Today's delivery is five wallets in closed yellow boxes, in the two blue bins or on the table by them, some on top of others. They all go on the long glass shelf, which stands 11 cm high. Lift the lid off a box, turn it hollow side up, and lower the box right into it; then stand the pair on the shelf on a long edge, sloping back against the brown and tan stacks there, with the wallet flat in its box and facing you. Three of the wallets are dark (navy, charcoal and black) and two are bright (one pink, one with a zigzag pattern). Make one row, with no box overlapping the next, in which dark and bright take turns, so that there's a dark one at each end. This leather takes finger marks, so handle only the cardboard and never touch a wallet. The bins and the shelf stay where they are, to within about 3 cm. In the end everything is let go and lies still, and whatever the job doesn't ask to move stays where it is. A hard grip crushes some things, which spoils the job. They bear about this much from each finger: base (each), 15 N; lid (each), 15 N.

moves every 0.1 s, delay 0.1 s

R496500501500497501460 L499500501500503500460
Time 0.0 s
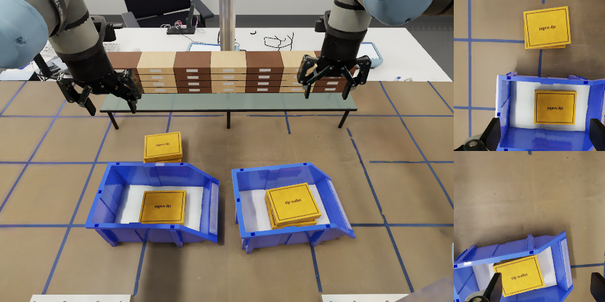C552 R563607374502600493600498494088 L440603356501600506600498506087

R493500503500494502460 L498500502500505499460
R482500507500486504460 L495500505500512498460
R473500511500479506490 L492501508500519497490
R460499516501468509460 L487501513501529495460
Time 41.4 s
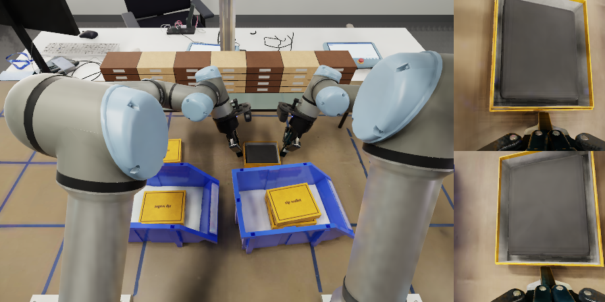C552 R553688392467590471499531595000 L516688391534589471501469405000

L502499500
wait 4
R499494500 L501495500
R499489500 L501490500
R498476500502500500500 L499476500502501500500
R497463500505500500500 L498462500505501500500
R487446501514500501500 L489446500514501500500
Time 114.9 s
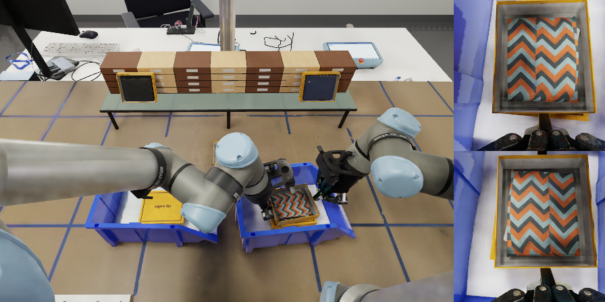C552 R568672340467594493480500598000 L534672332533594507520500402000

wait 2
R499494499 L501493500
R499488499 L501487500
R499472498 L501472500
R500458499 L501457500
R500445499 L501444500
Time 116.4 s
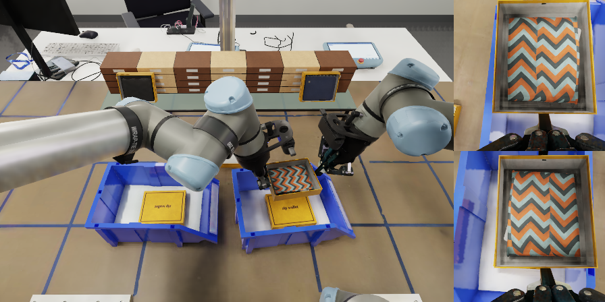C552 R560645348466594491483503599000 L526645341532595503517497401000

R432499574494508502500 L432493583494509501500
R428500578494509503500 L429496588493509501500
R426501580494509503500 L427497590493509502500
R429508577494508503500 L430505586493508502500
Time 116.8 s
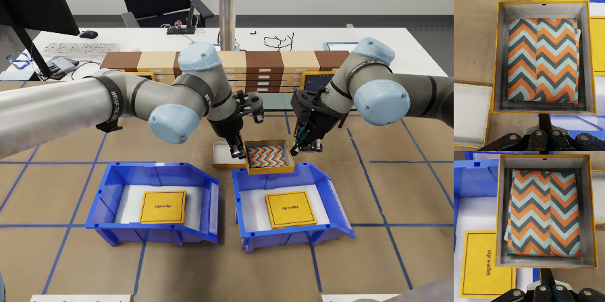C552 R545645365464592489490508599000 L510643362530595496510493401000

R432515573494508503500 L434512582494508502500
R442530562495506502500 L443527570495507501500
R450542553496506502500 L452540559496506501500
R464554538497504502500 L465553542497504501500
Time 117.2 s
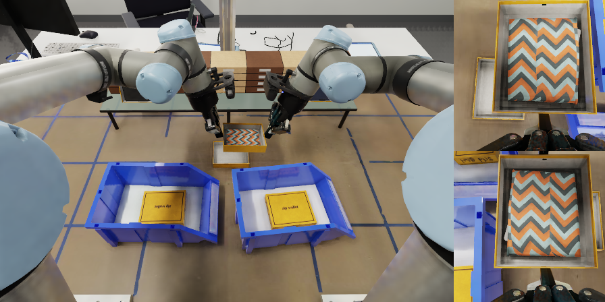C552 R530649382461591487496512599000 L495647381528595489504488401000

R475562526498503501500 L477562528498503500500
R485564515 L487564517
R491563508 L493564509
R495552503 L497553503
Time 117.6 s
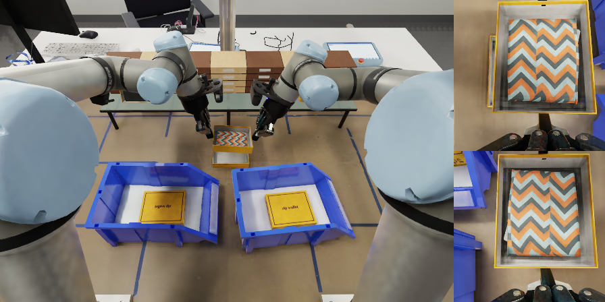C552 R524664389460591486498514599000 L490661388528595487502486401000

R497541501 L499542501
R498527501 L500528500
R498516500 L500517500
R498508500 L500509499
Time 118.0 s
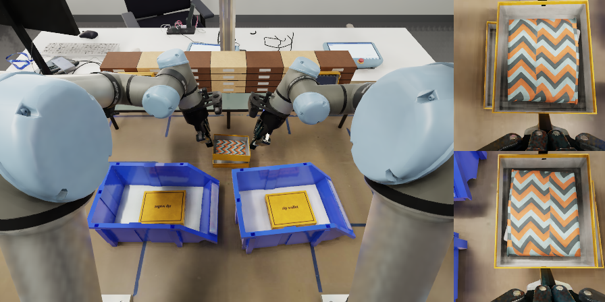C552 R524673389460591486498514599000 L489671388528595487502486401000

R498504500 L500505499
L501503499
L501502499
hold
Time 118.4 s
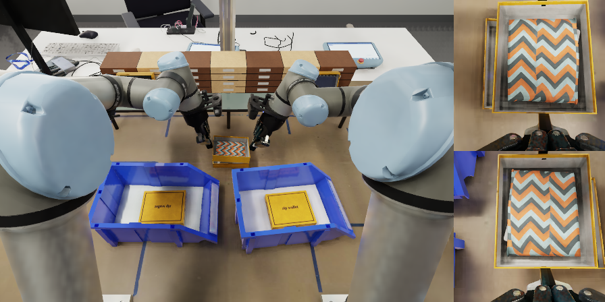C552 R524675389460591486498514599000 L489672388528595487502486401000

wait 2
R499499502 L501501501
R499499504 L500501503
R499501508 L500503507
R499502513500499500500 L500504511500499499500
R499506515 L500508513
R499509516 L500511513
R499511513500499499500 L500513511
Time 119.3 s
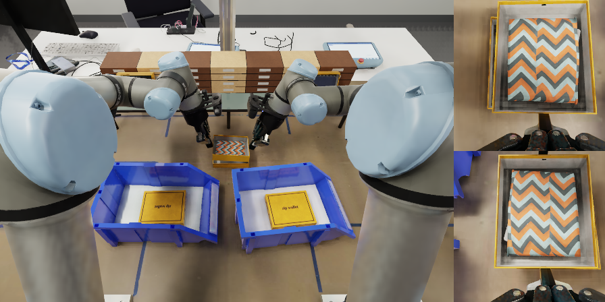C552 R524676392460591486498515599000 L489673391528595487502486401000

R499513510 L500514508
R500511506 L501512505
R500509504 L501510503
R501506504 L503507503
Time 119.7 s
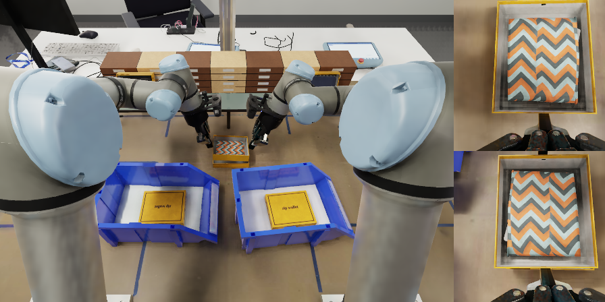C552 R524679394461591486498515599000 L489677393528595487502486401000

R502504505 L504504504
R503502506 L505503505
R505501507 L506502505500500498500
R505500506501499498500 L506504504500500497500
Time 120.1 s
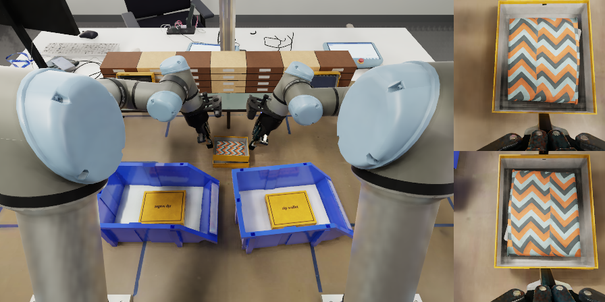C552 R524680394461591486498515599000 L489678394528595487503486401000

R504500505501499496500 L505505503500500495500
R503501504502500495500 L504508502501500494500
R501502503503500494500 L503510502503500493500
R501504502506500495500 L502511501505500494500
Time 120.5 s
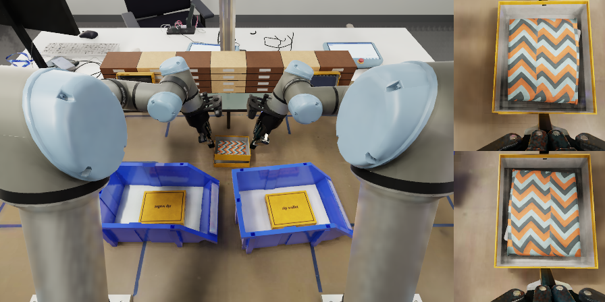C552 R525680395464592486498514599000 L490679395532594488502486401000

R500505502508500496500 L502512500508500495500
R500506501510500497500 L501511500509500497500
R500505501511500499500 L501510500511500498500
R500504501510500499500 L501507500510500499500
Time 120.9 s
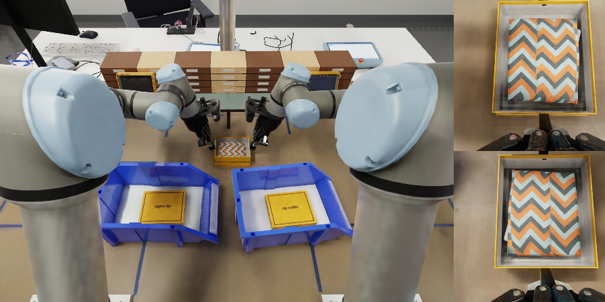C552 R525682396467594492498508600000 L490682395535594494502492400000

R500504500508500500500 L501505500508500499500
R501502500506500500500 L499502499506501500500
R503500500504500500500 L498501499503501500500
R506500500501500500500 L495500499
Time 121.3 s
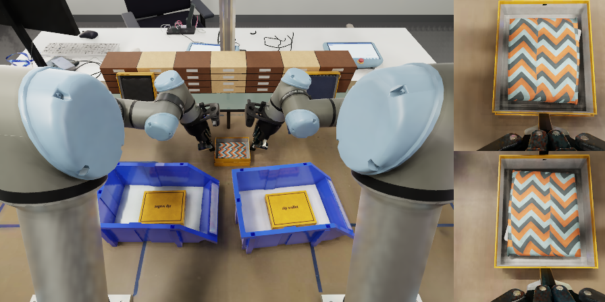C552 R525683396467594498498501600000 L490684395535594499502499400000

R509499501499500500500 L492500499499500500500
R509502501492500500500 L492503499492500500500
R507505500486500500500 L493505499486500500500
R505508501479501501500 L496508499479501500500
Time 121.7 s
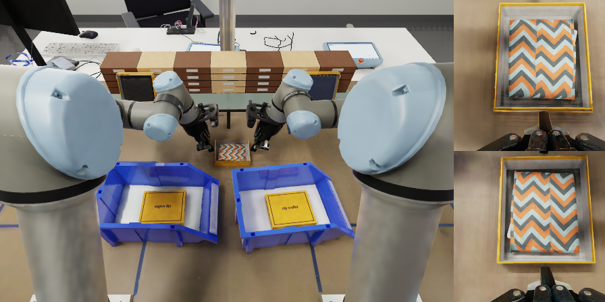C552 R527684395467594495498504600000 L489684395535594497502496400000

R503512500475501501500 L498511499474501500500
R502511500477501501500 L499510499476501500500
R502510500480501501500 L499509499479501500500
R502506501486500500500 L499506499486500500500
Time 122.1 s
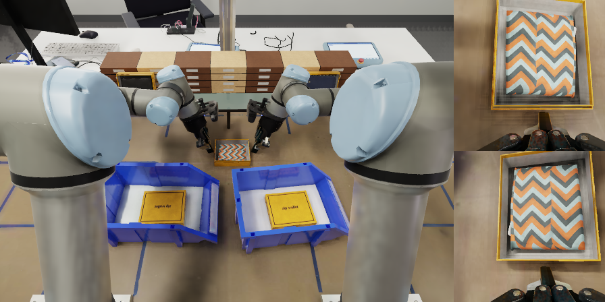C552 R527687395466591477499524597000 L489686395535591478501476403000

R501504501491500500500 L499504500491500500500
R501502501495500500500 L499502500495500500500
hold
R501500502
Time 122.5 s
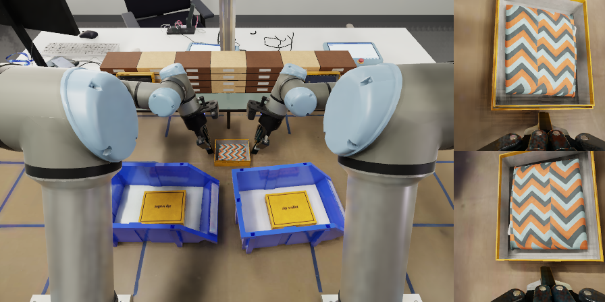C552 R527688395466589471499531595000 L489687395534589471501469405000

R501499502
R502499502
hold
hold
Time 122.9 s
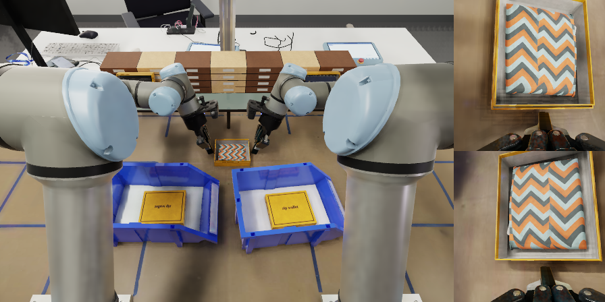C552 R528687395466589470499531595000 L489687395535589471501468405000

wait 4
R498500499 L501500499
R497500498 L502500498
R495500498 L503500498
R493500497 L504500498
R493500498 L504499498
R494500498 L504499499
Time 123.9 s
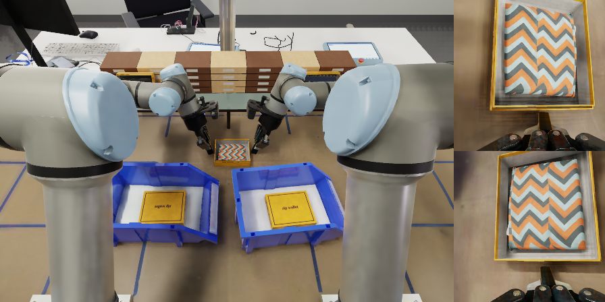C552 R527688395466589470499531595000 L489688394535589471501469405000

R496500499 L503499499
R497500499 L502499500
R498500499
hold
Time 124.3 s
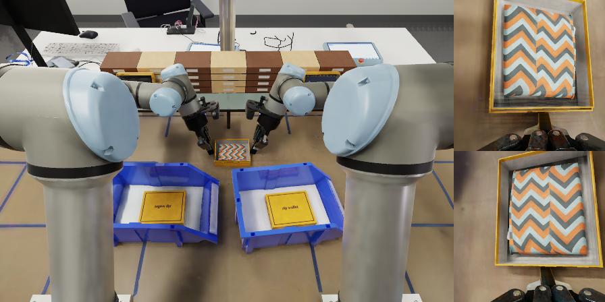C552 R526687395466589470499531595000 L489688394534589471501468405000

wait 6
R499496499 L501495500
R499493499 L501492500
R499483499501499500500 L501482500502500500500
R499474500503499500500 L501473500503500500500
R501461500508499500500 L503460501508500500500
R503452501513500500500 L505452500512500500500
R510443500520500501500 L512442500520500501500
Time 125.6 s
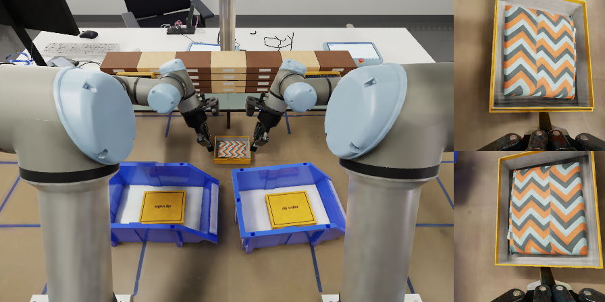C552 R526681395467590473499528596000 L489681394534590474501472404000

R516436501526500501500 L518435501526500501500
R527432501532500501500 L528431501533500501500
R535429502538500501500 L536428502538500500500
R543431506542500501500 L545430506542500500500
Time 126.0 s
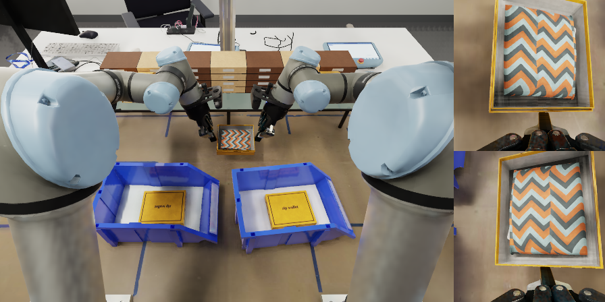C552 R531666396466594494499506600000 L494666395534594495501495400000

R549433510546500501500 L551432510546500500500
R554441521548500501500 L556440521548500500500
R556447529549500501500 L558447529549500500500
R556460541547500500500 L558459541547500500500
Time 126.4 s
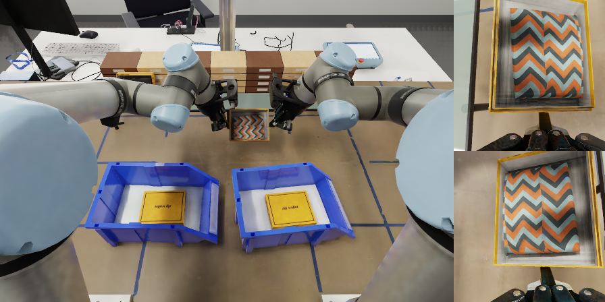C552 R543651399465589530499468595000 L506651398533589531501532405000

R555470550546500500500 L557469550546500500500
R551481559542500500500 L552481559541500500500
R546489565538499500500 L548488565538500500500
R538496568532499500500 L540494569532500500500
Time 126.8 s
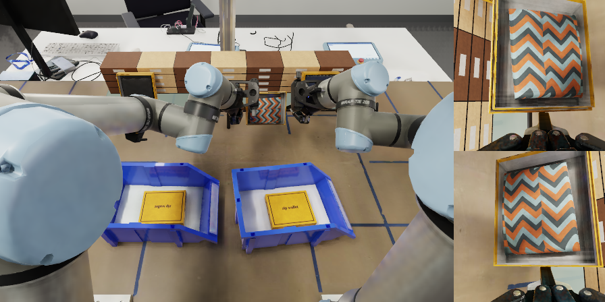C552 R556644412465571561500435576000 L519644411533572561501565424000

R530501569526499500500 L533500570526500500500
R520505567518500500500 L523505567519500500500
R512509564512500500500 L515509563512500500500
R506512555507500500500 L509511555507500500500
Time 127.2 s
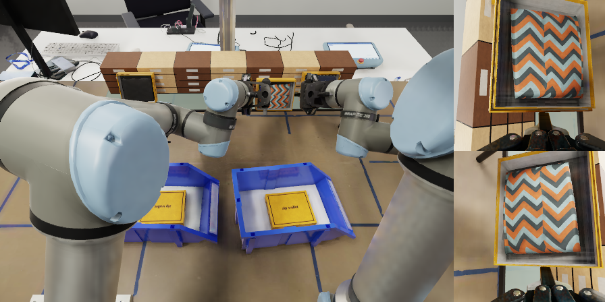C552 R563644429466558574499421561000 L526644428533558575501579438000

R502513548504500501500 L505513548504500500500
R500512535 L502511535
R499510525 L502510525
R499507515 L501507515
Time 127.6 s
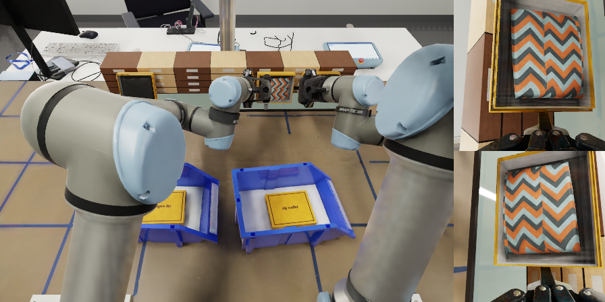C552 R564647440465555576500419559000 L527647438533555577501581441000

R499504508 L501504508
R499502504 L501503504
R499501502 L501501502
L501501501
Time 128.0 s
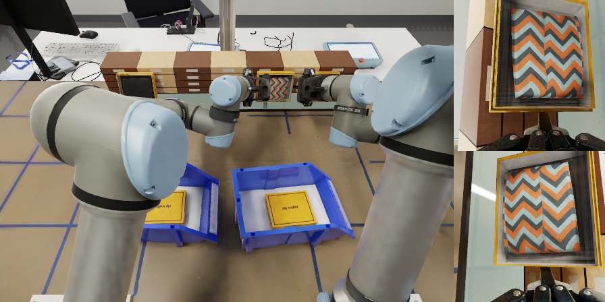C552 R564648441465555576500419559000 L527648440533555577501581441000

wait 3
R499501502499500499500 L502501502
R499501503 L502502504499501499500
R499501504 L502503506
R499502505499500498500 L502504507498501499500
R499501505 L501503506
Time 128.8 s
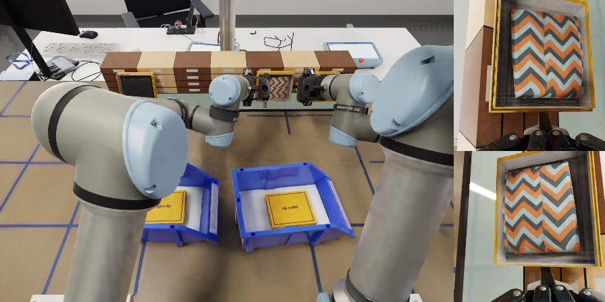C552 R564648442466556576499419559000 L527648441533555576501581441000

R500501504 L501503504
R501501502 L499502502
R503501501 L498501501
R503496495 L497496495
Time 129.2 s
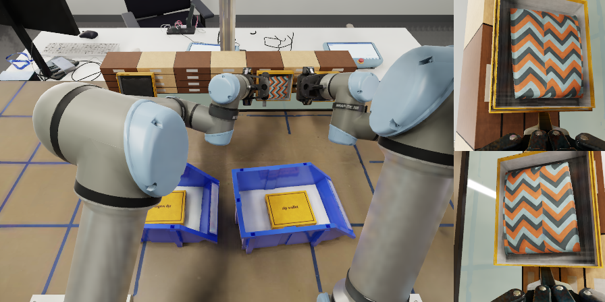C552 R564648443466556575499420560000 L527649442534556576501580440000

R503491489 L497491489
R503479475 L497479475
R503468463 L498467463
R503459443499499499500 L499458443499500500500
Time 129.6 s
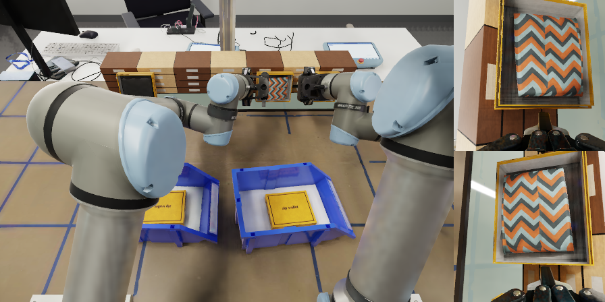C552 R564645439466557575498420560000 L527646438534556575501580440000

R503453427498497497500 L500451427498500500500
R503454411497491492500 L500453410493498500500
R504456399495486487500 L500456398488497501500
R505467392493476480500 L500467390481495502500
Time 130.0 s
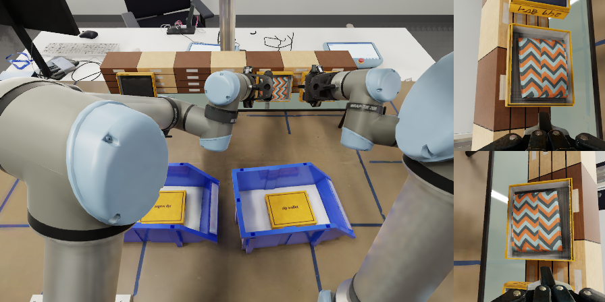C552 R565634422465559573493421561000 L527635420534559574501578437000

R506477389491468475500 L500477385476493503500
R507486385490458472500 L500487379470492504500
R507492382489451470500 L500493374466491505500
R507495380489444472500 L500497370462491505500
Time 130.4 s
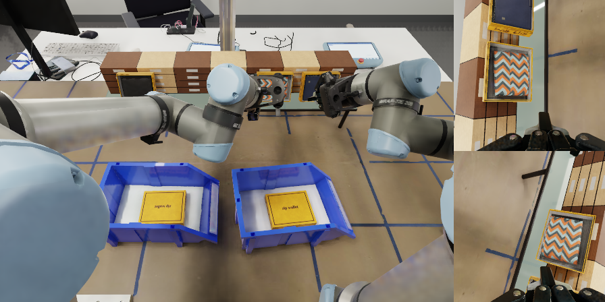C552 R566629395462573557459431560000 L527629393529574561503563422000

R507497378489439474500 L501498366460491506500
R507498381490437479500 L502499368460492506500
R508498384490436483500 L503499369460493506500
R507507392491439488500 L504506381464494505500
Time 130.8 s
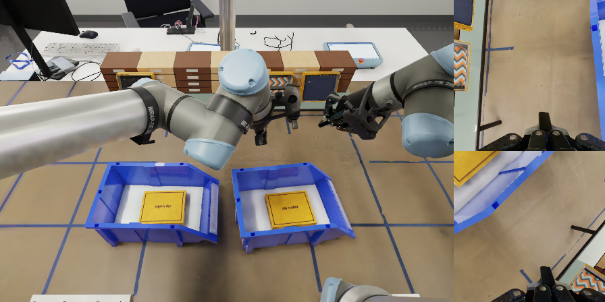C552 R568629368457586530422449537000 L528630361521591535507534406000

R506515400491443493500 L505513390466495504500
R505531418493453497500 L505529410472496503500
R504544434494462499500 L505542426477497503500
R503559455496474500500 L503557449484498502500
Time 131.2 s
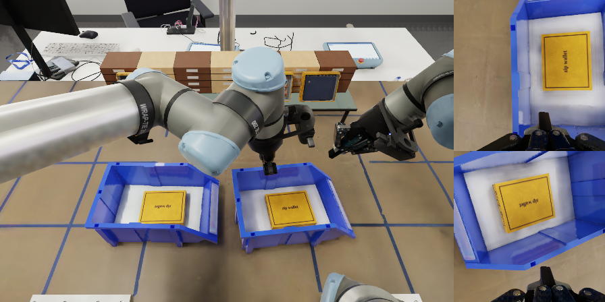C552 R569633346455589503411455502000 L529634336517598510510509401000

R501570470497483500500 L502569467490498502500
R501576483498490500500 L501576481494499501500
R501579490499495500500 L500579490
R501574495 L500574495
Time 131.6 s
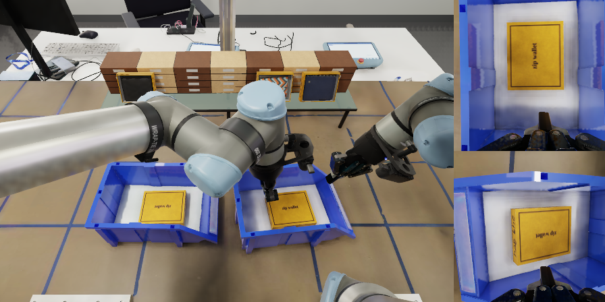C552 R569650339455589495411455490000 L530650329516599502511501401000

R500569497 L500569497
R500554498 L500554499
R500542499 L500542500
R500527499 L499527500
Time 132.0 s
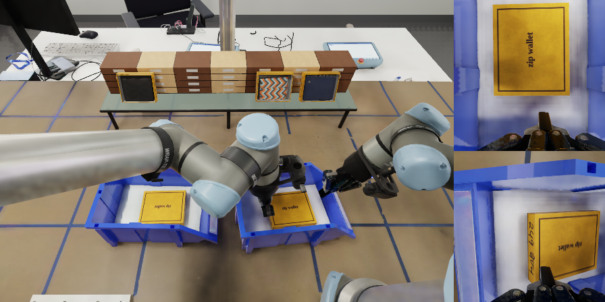C552 R569665339455589495411455490000 L530666328516599502511500401000

R500516499 L499516500
R500509499 L499509500
R501504499 L499505500
R501502499 L500503500
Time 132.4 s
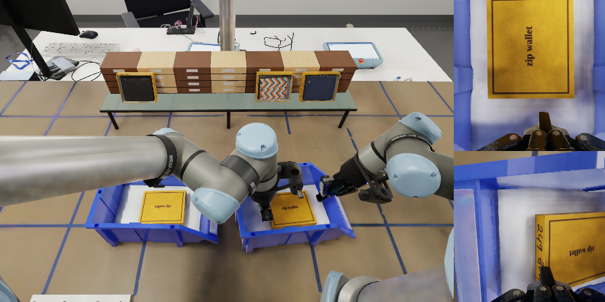C552 R569669339455589495411455490000 L530669328516599502511500401000

hold
hold
hold
hold
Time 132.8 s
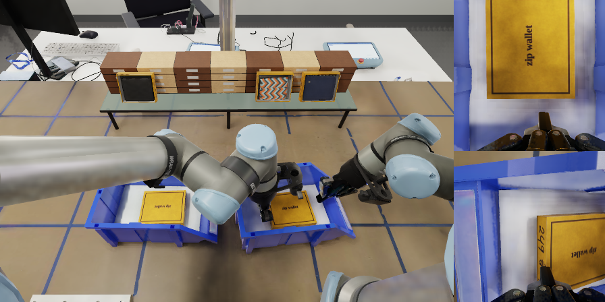C552 R569670338455589494411455490000 L530670328516599502511500401000

hold
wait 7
R499503500 L500502500
R499506500 L500505500
R499510500 L500509500
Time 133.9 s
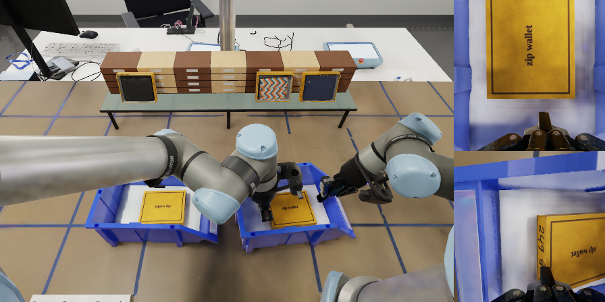C552 R570669339456589495411455489000 L530670328516599502511500401000

R499514499 L500513500
R499516498 L499516499
R499513498 L499514499
R499514498 L499515499
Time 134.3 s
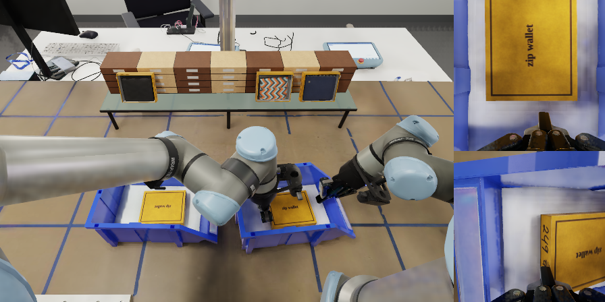C552 R570672339456590495411455489000 L530672328516599502511500401000

R499514498 L499515499
R499514499 L499515499
R497512498 L501513500
R495510498 L503511500
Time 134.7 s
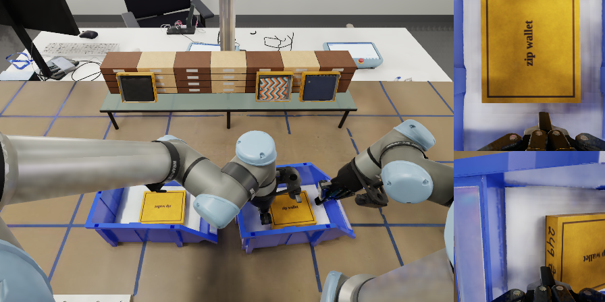C552 R570675339456590495411455489000 L530675328516599502511500401000

R493507498 L505508500
R491505498 L507505500
R492503498 L507503501
R493502498 L505502501
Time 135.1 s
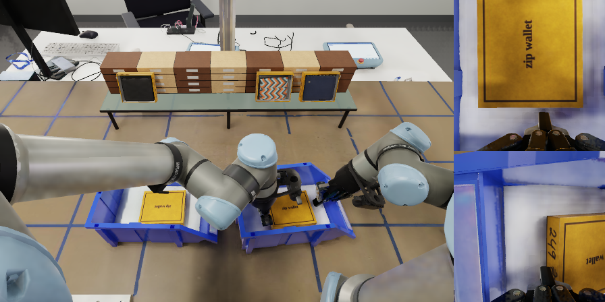C552 R568677339456590495411455489000 L531677328516599502511500401000

R495502498 L503502500
R497501498 L502502500
R498501498
R499501498
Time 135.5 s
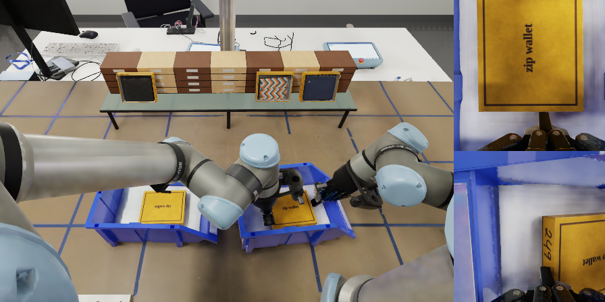C552 R567677339456590495411455489000 L532677328516599502511500401000

R499501498
R499501498
R499501498
R499501498
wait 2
R499497499 L500496500
R500494499 L500492500
R500484499 L500483500
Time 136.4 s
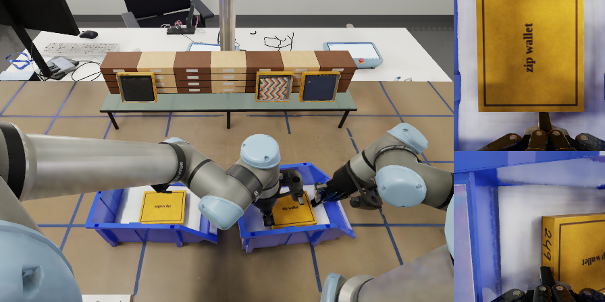C552 R567677338456589495411455490000 L532678328515599501511499401000

R500476499 L500474500
R500464500 L500462501501502499500
R500455500 L500453501501504499500
R500446500 L500444502503513497500
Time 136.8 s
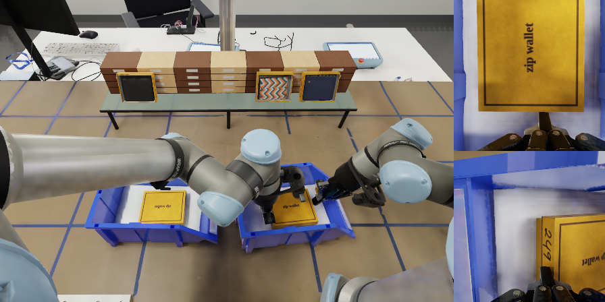C552 R567671338456589494411455490000 L532671328515599501511500401000

R500439500 L500438502505522495500
R500435500 L499434504509535492500
R500432500 L499432506512545490500
R498433503 L497433511516556489500
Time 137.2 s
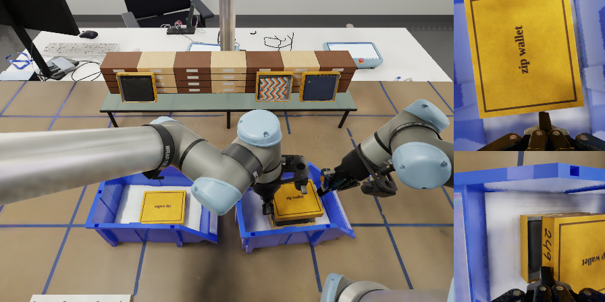C552 R567656338456589494411455490000 L531657329520598502490504401000

R496434506 L496435515520564487500
R492441513 L492441523524569487500
R488446519 L489447530527572487500
R483457528500501500500 L484457538528570487500
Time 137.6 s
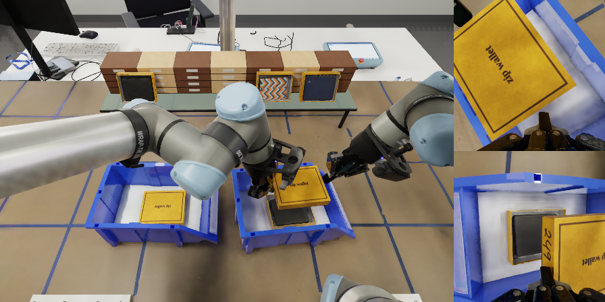C552 R566641340456589494411455490000 L530642333532595504443523421000

R479467535 L481466544529567488500
R474478543500502501500 L476476551527559489500
R470487549 L473484557525551491500
R467493556500502500500 L468490563519538493500
